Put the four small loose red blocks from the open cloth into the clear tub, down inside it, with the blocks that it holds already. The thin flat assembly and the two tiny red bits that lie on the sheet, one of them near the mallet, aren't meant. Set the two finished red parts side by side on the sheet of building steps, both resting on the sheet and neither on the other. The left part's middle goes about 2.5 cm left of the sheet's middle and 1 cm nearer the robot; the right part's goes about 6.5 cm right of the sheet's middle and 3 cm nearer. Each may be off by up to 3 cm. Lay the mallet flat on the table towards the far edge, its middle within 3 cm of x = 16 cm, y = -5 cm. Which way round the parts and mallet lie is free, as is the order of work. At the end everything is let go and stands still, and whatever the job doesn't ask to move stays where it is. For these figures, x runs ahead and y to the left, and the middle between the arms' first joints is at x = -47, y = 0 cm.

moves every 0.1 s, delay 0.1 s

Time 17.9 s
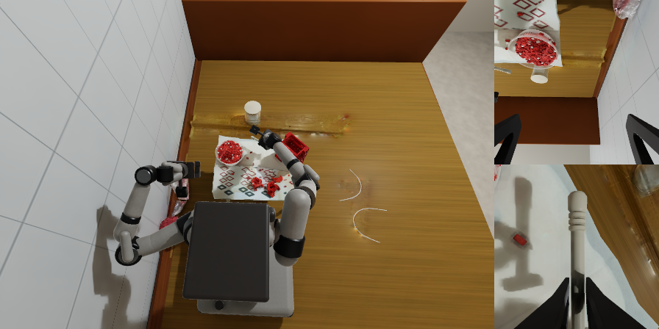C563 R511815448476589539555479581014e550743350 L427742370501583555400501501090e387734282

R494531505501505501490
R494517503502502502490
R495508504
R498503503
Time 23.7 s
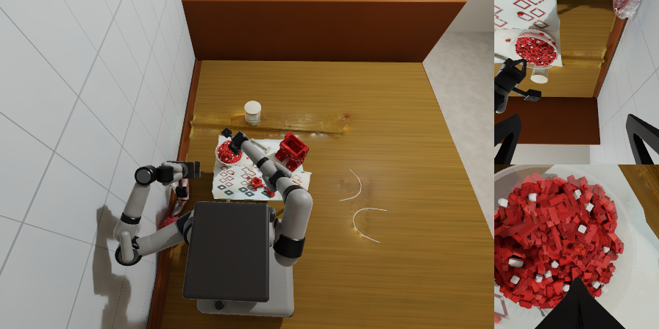C563 R470813433478593528563492577000e525744354 L427742370501583555400501501090e387734282

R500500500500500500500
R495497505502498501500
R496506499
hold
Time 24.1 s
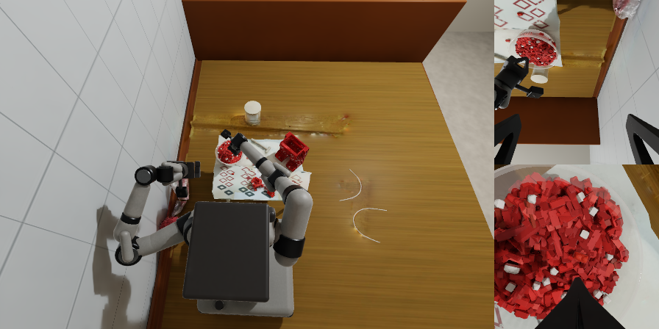C563 R471813434478593528563492577000e524744354 L427742370501583555400501501090e387734282

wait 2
R503494498
R506488497
R524485499504494505522
R543489501507489509522
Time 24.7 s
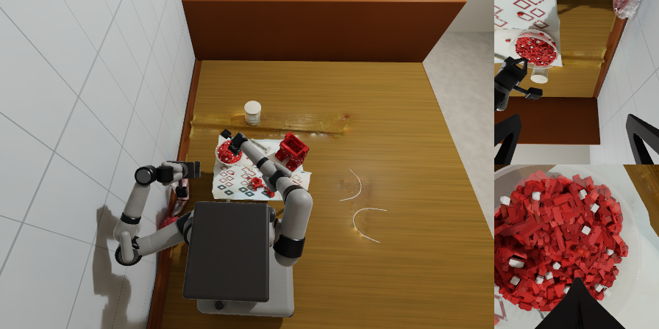C563 R471808432473592528560493580004e532745352 L427742370501583555400501501090e387734282

R563500505510486511518
R568511503510484512500
R547521502507485511500
R527524505506489509500
